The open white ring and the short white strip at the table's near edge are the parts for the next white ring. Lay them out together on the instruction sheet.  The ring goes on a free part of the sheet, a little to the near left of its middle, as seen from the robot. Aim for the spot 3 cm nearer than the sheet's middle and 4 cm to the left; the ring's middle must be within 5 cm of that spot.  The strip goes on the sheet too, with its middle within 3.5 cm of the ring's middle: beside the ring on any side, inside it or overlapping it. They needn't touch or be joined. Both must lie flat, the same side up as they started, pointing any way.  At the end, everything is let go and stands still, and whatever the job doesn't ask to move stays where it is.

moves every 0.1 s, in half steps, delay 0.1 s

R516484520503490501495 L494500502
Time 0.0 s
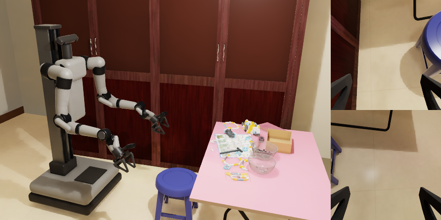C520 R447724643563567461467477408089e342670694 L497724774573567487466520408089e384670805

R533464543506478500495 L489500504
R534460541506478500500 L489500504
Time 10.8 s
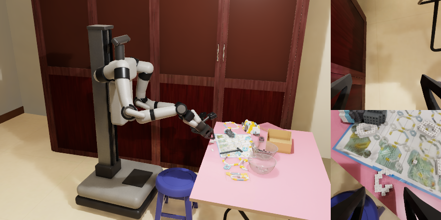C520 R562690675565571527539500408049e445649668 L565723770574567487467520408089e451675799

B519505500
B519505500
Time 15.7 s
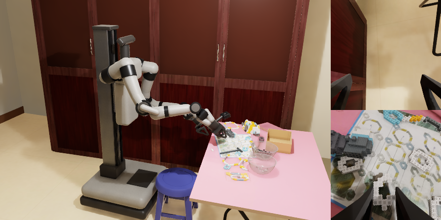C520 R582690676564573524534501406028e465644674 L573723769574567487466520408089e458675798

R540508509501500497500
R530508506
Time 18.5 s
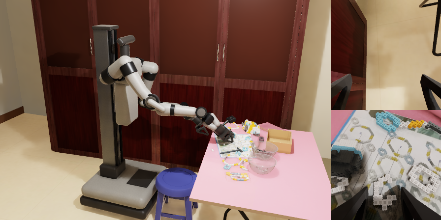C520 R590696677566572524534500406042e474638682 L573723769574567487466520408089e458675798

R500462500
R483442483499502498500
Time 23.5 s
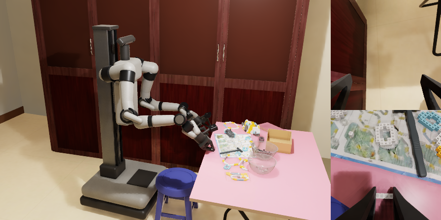C520 R560698650569571515521500402021e444653664 L573723770574567487466520408089e458675798

R500478500500500500505
R501454502
R521440522500504500500
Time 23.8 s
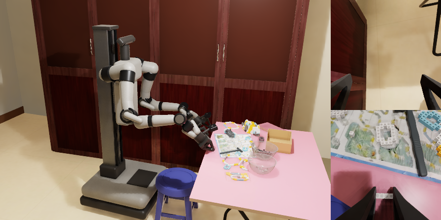C520 R560696651568572515521501402021e444653664 L573723770574567487466520408089e458675798

R542438540499508498500
R556456558500508496500
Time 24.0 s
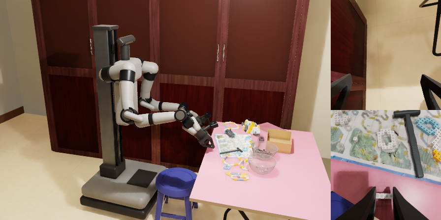C520 R562691652568573512517500401021e447652665 L573723769574567487466520408089e458675798

R560476570500506496500
R549492557502506499500
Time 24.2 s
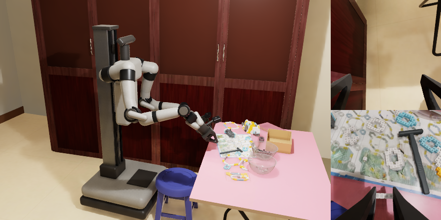C520 R567688657569571511516500401021e450652668 L573723769574567487466520408089e458675798

R545496552501508502500
R549492552500508500500
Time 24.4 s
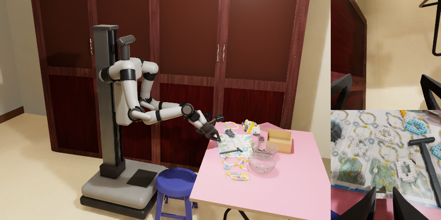C520 R572689663569572509513501401021e456652673 L573723769574567487466520408089e458675798

R551486556499506498500
R543494548
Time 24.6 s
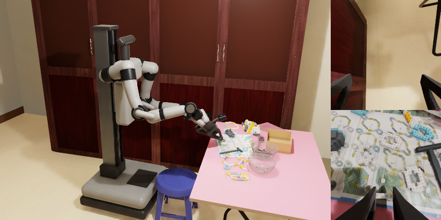C520 R577688669569572508511501401021e460652676 L573723769574567487466520408089e458675798

R535500536499504498500
R529502528
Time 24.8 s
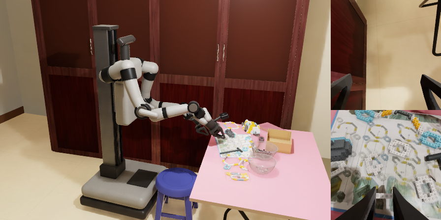C520 R579690672569572507509501400021e463651680 L573723769574567487466520408089e458675798

R526498524
R521494518
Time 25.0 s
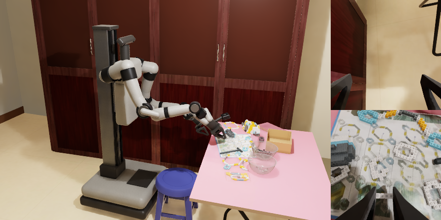C520 R581691674569572507509502400021e465651681 L573723769574567487466520408089e458675798

R515498512
R511504507
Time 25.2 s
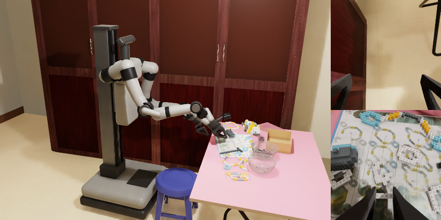C520 R582691676569572507509502400021e466650682 L573723769574567487466520408089e458675798

R507510502
R506510504
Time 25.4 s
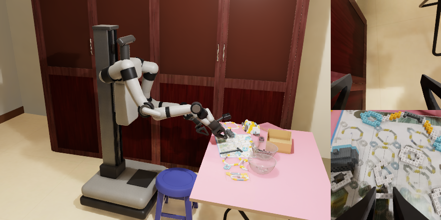C520 R583692676569572507509502400021e467650683 L573723769574567487466520408089e458675798

R506508504
R506504504
